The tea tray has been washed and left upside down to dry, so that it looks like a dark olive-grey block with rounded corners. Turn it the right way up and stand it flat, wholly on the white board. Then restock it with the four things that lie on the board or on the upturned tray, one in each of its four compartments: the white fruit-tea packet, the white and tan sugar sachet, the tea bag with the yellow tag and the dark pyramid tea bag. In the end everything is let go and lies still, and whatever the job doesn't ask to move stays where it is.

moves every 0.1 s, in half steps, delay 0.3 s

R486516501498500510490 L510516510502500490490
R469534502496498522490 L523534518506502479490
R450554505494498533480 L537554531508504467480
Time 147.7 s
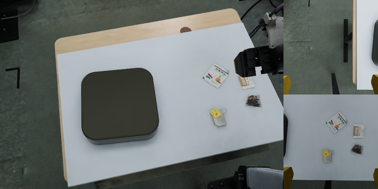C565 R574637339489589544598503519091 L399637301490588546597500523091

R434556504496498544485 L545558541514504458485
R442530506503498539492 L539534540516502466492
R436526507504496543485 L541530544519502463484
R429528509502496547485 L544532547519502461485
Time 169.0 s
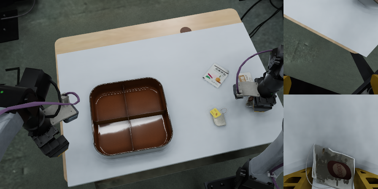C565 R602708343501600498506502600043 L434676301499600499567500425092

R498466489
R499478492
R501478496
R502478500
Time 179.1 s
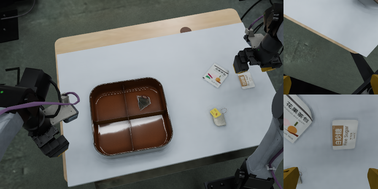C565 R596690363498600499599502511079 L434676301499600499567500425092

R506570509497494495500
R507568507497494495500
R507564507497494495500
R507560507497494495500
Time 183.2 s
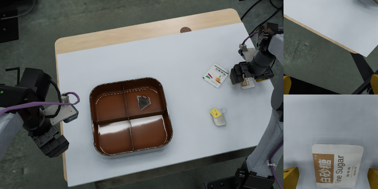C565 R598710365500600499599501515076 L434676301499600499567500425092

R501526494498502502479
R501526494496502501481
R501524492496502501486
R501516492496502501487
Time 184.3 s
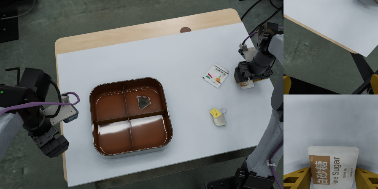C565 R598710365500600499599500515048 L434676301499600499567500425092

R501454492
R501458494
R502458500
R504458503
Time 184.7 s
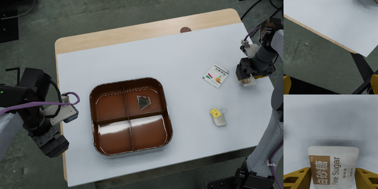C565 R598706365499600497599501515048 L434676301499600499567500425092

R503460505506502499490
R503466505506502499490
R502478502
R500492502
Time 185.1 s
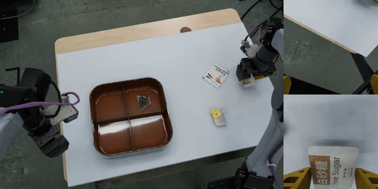C565 R599703364499600497599501515048 L434676301499600499567500425092

hold
R500506500
R500506502
R500506502
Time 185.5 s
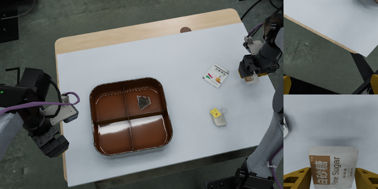C565 R599700365500600499599501515048 L434676301499600499567500425092

R500506502
R500506502
R500506502
R500504502
R500504502
R500504502
R500504502
R500504502
R500504502
R500504500
R500504500
R487492494 L492498499500496500500
R472480489 L482496499500492500500
R445476476 L466490496500484500500
R424472462 L454486494500480500500
R420470457 L459484492500480500500
R420468459 L457482490500480500500
R424472458 L457480488500480500500
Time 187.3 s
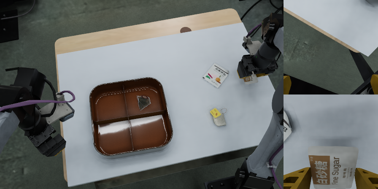C565 R594699363499600498599501514048 L429676301499600499572500430092

R417478452500502500490 L452476487500478500500
R437482464 L465476490500484500500
R437480464 L469474490500486500500
R434480460 L469472494500486500500
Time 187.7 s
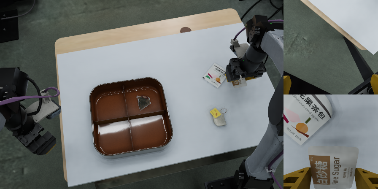C565 R580695357500600498599501516048 L421676301500600499580500441092

R422480449 L460470495502482500500
R436480460 L472472497502486500500
R439480458 L482478497500490500500
R437482454 L488478498500494500500
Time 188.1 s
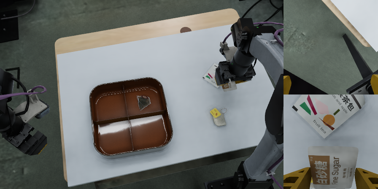C565 R570693353500600499599500516048 L415674300500600499585500448092

R425482444498502500490 L484478497500492500500
R438484452 L486480497500494500500
R442482449 L492482499
R443484447496504499490 L498484500
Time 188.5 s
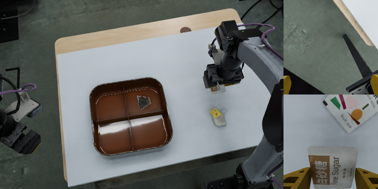C565 R561692350500600500599500516048 L413673299500600499587500451092

R432482441494504499490 L500484500
R445484447494502499490 L500484500
R447486448494504499490 L500484502
R444484449496506499490 L500488500
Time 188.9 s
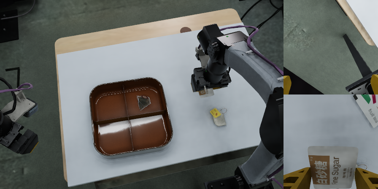C565 R548690344499600501598500518048 L412673299500600499588500452092

R431482445 L500496498
R445482453
R445482455
R440482459
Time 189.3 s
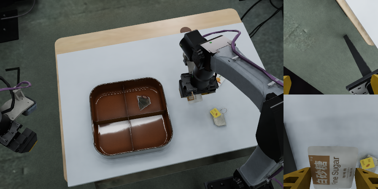C565 R539690339500600499598500518048 L412671299500600500588500452092

R427482454
R442484461
R446492462
R444498459495504495490
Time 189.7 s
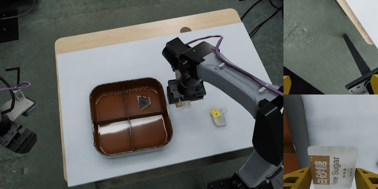C565 R527688333499600501598501518048 L412671299500600499588500452092

R431500455495504495490
R444502459495500495490
R448504460495502495490
R446504460495504495490
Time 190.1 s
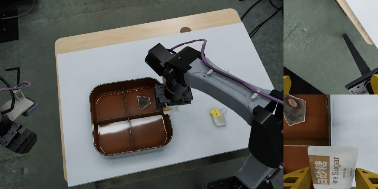C565 R518687329498600502598502518048 L412671299500600499588500452092

R431504455495504495490
R447504458495502493490
R451504458495502493490
R451504458495504493490
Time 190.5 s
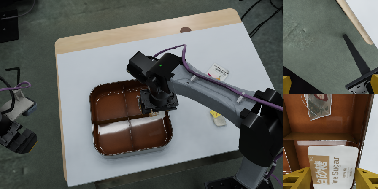C565 R506687324497600502598502518048 L412671299500600499588500452092

R435504454495504493490
R451504458495502493490
R453506457496502491490
R453506457496502491490
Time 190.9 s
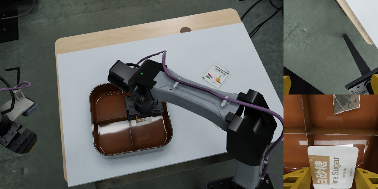C565 R495687319497600502598503518048 L412671299500600499588500452092

R437506454496502491490
R455508457496500491490
R463524457496502491490
R467540459494502489490
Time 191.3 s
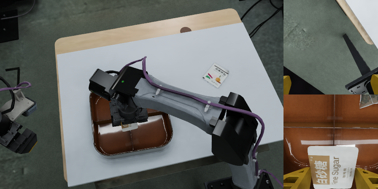C565 R485687315496600502598503518048 L412671299500600499588500452092

R462546463496502489490
R473566469496500491490
R492580476497500493490
R500564488
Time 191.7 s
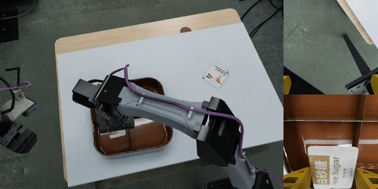C565 R477692310498600500598502518048 L412671299500600499588500452092

R501568492
R495566495
R497566493
R501562492
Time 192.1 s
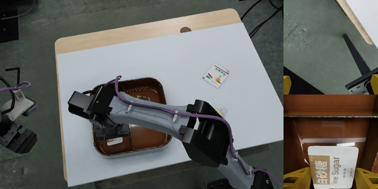C565 R477699308499600500599501517048 L412671299500600499588500452092

R501546492499500496514
R501534492499498496514
R504524491499498496511
R506520491
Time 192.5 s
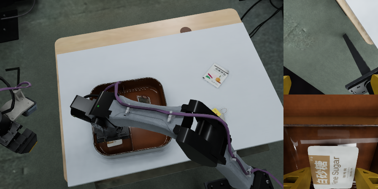C565 R476705309498600500599501517055 L412671299500600499588500452092

R508500489497498493500
R508480489497498493500
R508450489497498493500
R508426489497498493500
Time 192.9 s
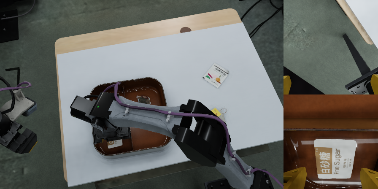C565 R475705309498600500599502517061 L412671299500600499588500452092

R510426488497498493500
R543434489498500491500
R573442491496502489500
R573452491496502489500
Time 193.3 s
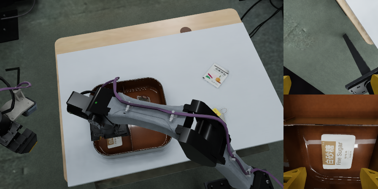C565 R473696310496600501598504517061 L412671299500600499588500452092

R584456499497502493500
R593472505
R606486507499500496500
R576486508
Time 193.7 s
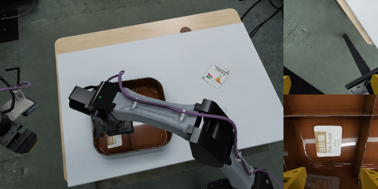C565 R480690310498600500599501515061 L412671299500600499588500452092

R565486512503496505500
R565488512503496505500
R583490513
R567488512
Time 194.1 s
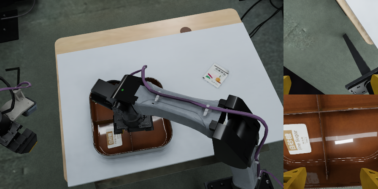C565 R496690312502600498599498511061 L412671299500600499588500452092

R567488512503496505506
R569492511503494505506
R585494512502496502500
R569492511
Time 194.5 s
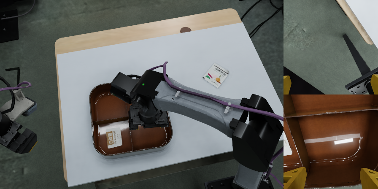C565 R508689314502600498600498508065 L412671299500600499588500452092

R567492510503494505500
R572496509504492503500
R586496510502494502500
R568494508502494502500
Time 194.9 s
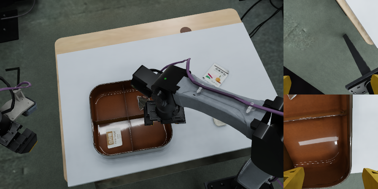C565 R520689317501600498600499506066 L412671299500600499588500452092

R568496508502492502507
R572500505502492500507
R586504506500492500500
R568502504502492500500
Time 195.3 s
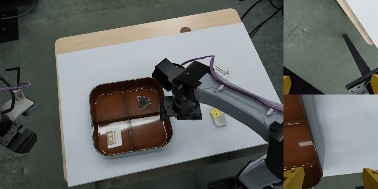C565 R530688320500600499600500503069 L412671299500600499588500452092

R566508504502490500500
R568516504502490500500
R582522507502492500500
R566516508502492500500
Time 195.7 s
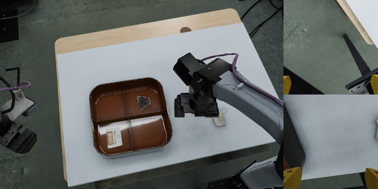C565 R544689322501600498600499501072 L412671299500600499588500452092

R560518507504490503506
R559520509504490503506
R564524506504490501500
R558522506504490501500
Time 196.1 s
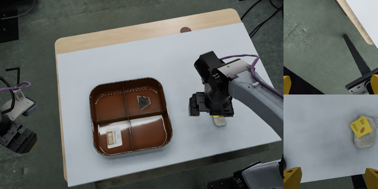C565 R554692324501600498600499498075 L412671299500600499588500452092

R534526504504488501500
R520528502504488501500
R512530500504490501500
R511528498502492500500
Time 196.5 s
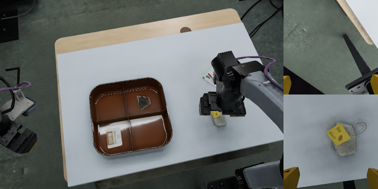C565 R564696326500600498600500497077 L412671299500600499588500452092

R509526498502494500500
R509526498500494500500
R507528495500494500500
R507530493498494500500
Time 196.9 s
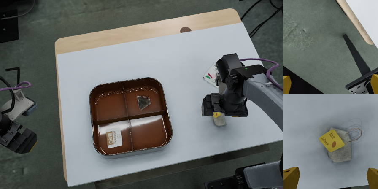C565 R566699327500600499600500498077 L412671299500600499588500452092

R507528493498494500500
R505522493498494500500
R503516492498494500500
R502514490496494499500
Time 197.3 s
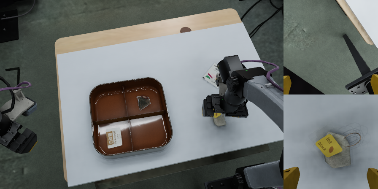C565 R567701327500600500600500498077 L412671299500600499588500452092

R502512490496494499500
R502512488496494499500
R502512488496494499500
R502510490
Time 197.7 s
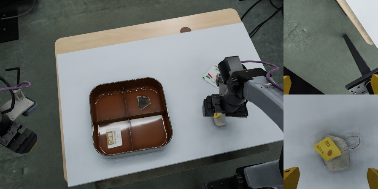C565 R567702328500600501600500499077 L412671299500600499588500452092

R501506494
R500504498
hold
hold
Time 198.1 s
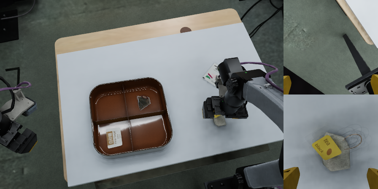C565 R567703326500600499600500501077 L412671299500600499588500452092

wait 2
R505512493
R508524487
R508530489
R502526498
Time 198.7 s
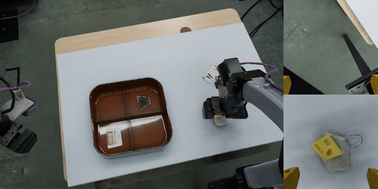C565 R567705326500600499600500501077 L412671299500600499588500452092

R498520510
R498516510
R499514508
R499512506
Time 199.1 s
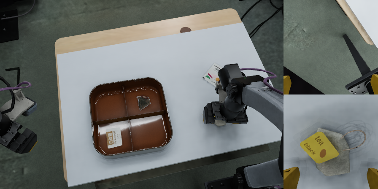C565 R568709324500600498600500501077 L412671299500600499588500452092

R499512506
R499512506
R499516504
R500520502
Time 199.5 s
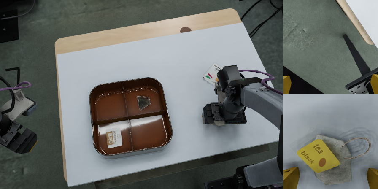C565 R568710324500600498600500501077 L412671299500600499588500452092

R500516502
R500512502
R500512502500500500479
R500512502500500500479
R500512500500500500466
R501514496498500500477
R501512494498500500481
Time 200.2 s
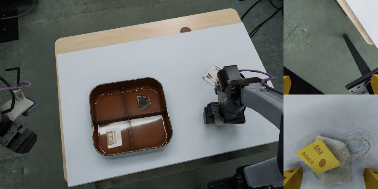C565 R568710325500600499600500501058 L412671299500600499588500452092

R499512492496500499486
R499508492496500499487
R499504492496500499487
R499490494
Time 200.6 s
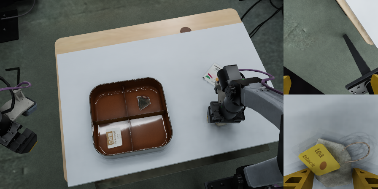C565 R568710325500600500600500501042 L412671299500600499588500452092

R499478496
R499450496
R499422496
R498426502
R498444502
R500470490
R500478490
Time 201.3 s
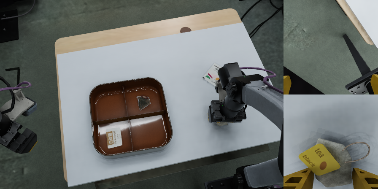C565 R568704326500600500600500501042 L412671299500600499588500452092

R499478496
R498478500
R497480504
R499484506
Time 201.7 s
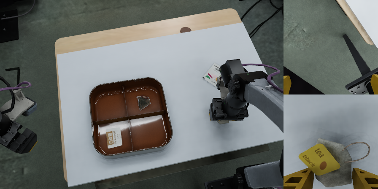C565 R568703324500600497600500501042 L412671299500600499588500452092

R500492502
hold
hold
hold
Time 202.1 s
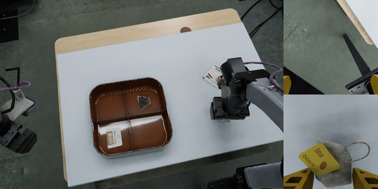C565 R568701325500600499600500501042 L412671299500600499588500452092

hold
R488486500
R474470497502498500490
R449458491502496500490
R432456485500496500490
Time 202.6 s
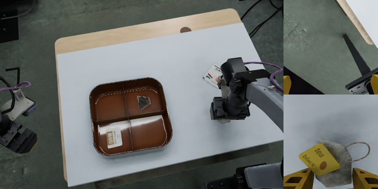C565 R568700325500600499600500501042 L412671299500600499588500452092

R438468481
R439474477494502499490
R436474474494504499490
R425470474496502499490
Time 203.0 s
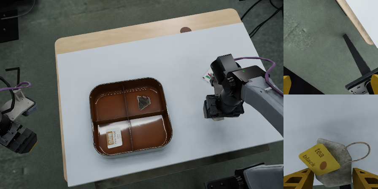C565 R558693324499600502600501507042 L412671299500600499588500452092

R446480482496504499490
R447490480494506497490
R441500479491506496490
R421500475492502497490
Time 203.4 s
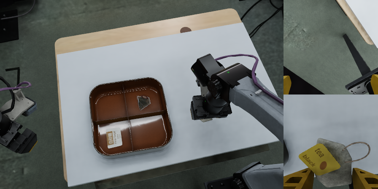C565 R546687321498600503599502510042 L412671299500600499588500452092

R442504483492502497490
R442508483494504497490
R436512482493504495490
R418514479495502495490
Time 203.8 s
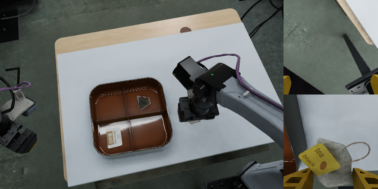C565 R536685318498600502599502513042 L412671299500600499588500452092

R438514483495502495490
R442514485497504495490
R435514486497504495490
R418516483497502495490
